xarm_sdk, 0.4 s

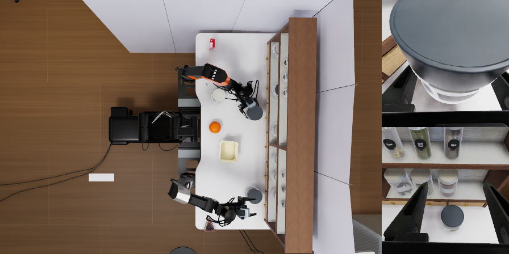R 351 -383 357, 96 2 -27, 2 -100 0, 68. L 385 96 71, 54 -75 -38, -81 -59 1, 84. Camera 10 55 2001, 1 -3 -100, 100 2 1
right.set_servo_cartesian([350.6, -382.7, 357.2, 179.0, -74.1, 2.0])
right.set_gripper_position(620)
left.set_servo_cartesian([385.0, 96.3, 71.2, 178.2, -67.7, -52.3])
left.set_gripper_position(763)

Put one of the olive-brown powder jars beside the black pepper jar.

right.set_servo_cartesian([350.5, -382.5, 357.3, 179.0, -74.1, 2.0])
right.set_gripper_position(629)
left.set_servo_cartesian([385.8, 96.4, 77.1, 179.3, -68.6, -53.4])
left.set_gripper_position(645)
